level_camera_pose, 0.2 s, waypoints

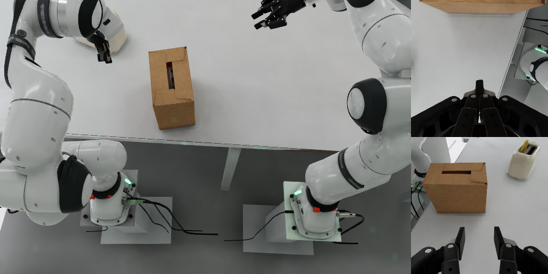R 185 812 801, -81 58 -12, -14 0 99, 42. L -308 824 641, -4 100 -1, 15 -1 -99, 0. Camera 1129, 1 91 41, 100 -1 0
R546703450419558488486500599042 L423706410496600499515499401000

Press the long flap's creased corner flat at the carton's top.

L421706410497600499512500401000
